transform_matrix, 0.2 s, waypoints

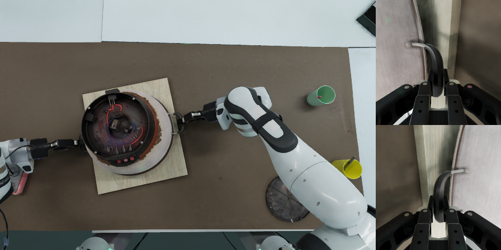R 575 19 47, -21 87 -45, -6 45 89, 17. L 487 423 45, 17 -88 -45, -12 44 -89, 17. Camera 458 10 879, 12 -2 -99, 0 -100 2
right matrix: -0.977 -0.061 -0.206 0.575 -0.211 0.449 0.868 0.019 0.040 0.891 -0.451 0.047; gripper: 0.017
left matrix: -0.978 -0.121 0.168 0.487 -0.205 0.436 -0.877 0.423 0.033 -0.892 -0.451 0.045; gripper: 0.017

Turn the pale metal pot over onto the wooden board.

right matrix: -0.977 -0.060 -0.207 0.574 -0.212 0.449 0.868 0.019 0.040 0.892 -0.451 0.047; gripper: 0.000
left matrix: -0.977 -0.125 0.174 0.486 -0.211 0.435 -0.875 0.422 0.033 -0.892 -0.451 0.047; gripper: 0.000
